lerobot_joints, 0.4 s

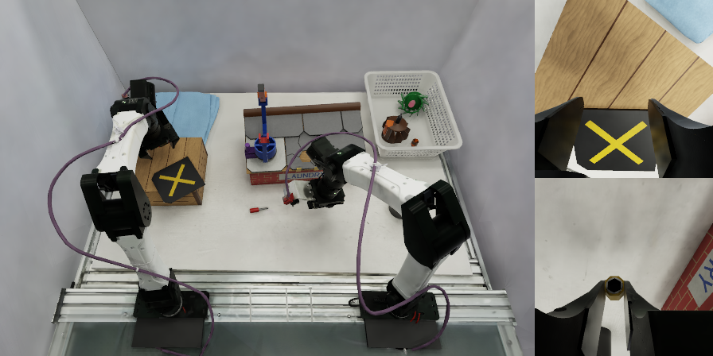R joints 33 99 71 -55 -10 -71, 277 -133 76, 1 21 -98, 97 23 6, 19. L joints 6 110 101 -57 -11 -25, 423 370 153, 36 24 -90, 56 -83 0, 69. Camera -157 10 958, 51 3 -86, 1 -100 -4
{"right_j1.pos": 33.3, "right_j2.pos": 99.1, "right_j3.pos": 71.2, "right_j4.pos": -54.8, "right_j5.pos": -10.0, "right_j6.pos": -70.8, "right_grip.pos": 23, "left_j1.pos": 6.3, "left_j2.pos": 110.2, "left_j3.pos": 100.5, "left_j4.pos": -57.4, "left_j5.pos": -11.4, "left_j6.pos": -25.2, "left_grip.pos": 82}

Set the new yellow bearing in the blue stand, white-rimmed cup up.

{"right_j1.pos": 25.5, "right_j2.pos": 87.5, "right_j3.pos": 68.1, "right_j4.pos": -39.7, "right_j5.pos": -34.7, "right_j6.pos": -61.8, "right_grip.pos": 8, "left_j1.pos": 6.3, "left_j2.pos": 110.2, "left_j3.pos": 100.5, "left_j4.pos": -57.4, "left_j5.pos": -11.4, "left_j6.pos": -25.2, "left_grip.pos": 83}
